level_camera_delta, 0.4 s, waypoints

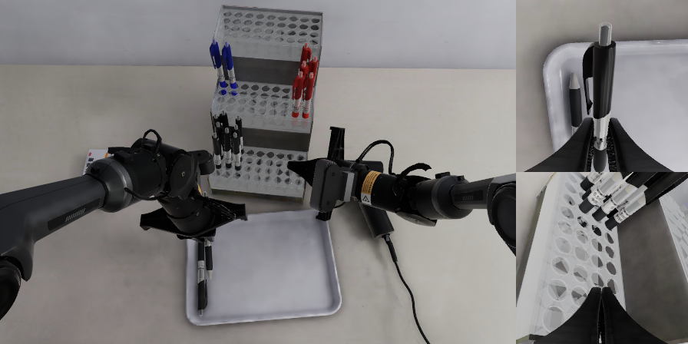R 59 643 408, -78 38 49, 14 -66 74, 0. L -99 644 277, 14 99 3, 99 -14 3, 10. Camera 718, -1 85 52, 100 2 0

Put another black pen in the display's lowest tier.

R501510496497500498500 L489474547556517490490
